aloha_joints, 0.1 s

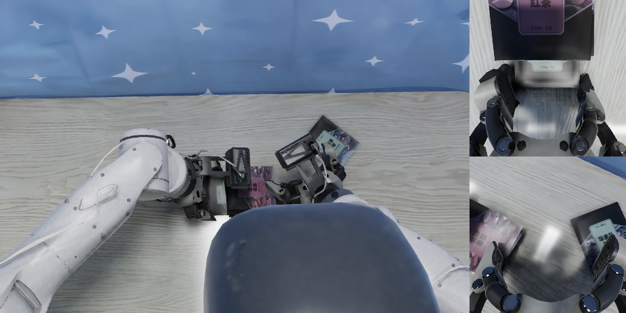R joints -65 -53 31 -98 -51 22 25, 431 -71 32, 67 39 -63, 49 -87 0, 120. L joints 48 -60 -32 -82 58 -45 -51, 384 89 10, 2 -39 -92, -100 -5 0, 81. Camera 84 48 1300, 28 -1 -96, -2 -100 0
[0.846, -1.056, -0.565, -1.427, 1.005, -0.792, -0.890, 0.67, -1.126, -0.917, 0.540, -1.712, -0.888, 0.388, 0.431, 1.00]

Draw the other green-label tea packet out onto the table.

[0.841, -0.976, -0.546, -1.445, 1.000, -0.808, -0.833, 0.58, -1.129, -0.917, 0.533, -1.704, -0.888, 0.386, 0.438, 1.00]
